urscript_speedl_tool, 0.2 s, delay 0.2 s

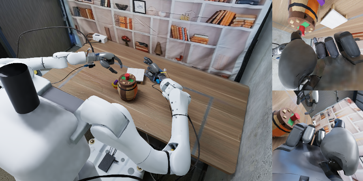R 52 635 823, -80 -30 52, -2 -85 -53, 48, tips -66 -135 233, -63 -195 232, -28 -136 138, -7 -141 132, 7 -152 120. L -117 745 875, 51 82 -26, 45 -1 89, 48, tips -70 138 222, -70 198 222, -32 148 125, -15 158 120, 5 162 111. Camera 965, 0 73 68, 100 0 0

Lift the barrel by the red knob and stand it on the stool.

speedl(in_tool([0.000, 0.001, 0.002, 0.00, 0.01, -0.01]), a=5) # right
rq_move(120) # right
set_thumb([0.000, 0.000, 0.000]) # right
set_index([0.000, 0.000, 0.000]) # right
set_middle([0.000, 0.000, 0.000]) # right
set_ring([0.000, 0.000, 0.000]) # right
set_little([0.000, 0.000, 0.000]) # right
speedl(in_tool([-0.030, -0.002, 0.002, 0.00, -0.13, 0.00]), a=5) # left
rq_move(129) # left
set_thumb([0.000, 0.000, 0.000]) # left
set_index([0.000, 0.000, 0.000]) # left
set_middle([0.000, 0.000, 0.000]) # left
set_ring([0.000, 0.000, 0.000]) # left
set_little([0.000, 0.000, 0.000]) # left
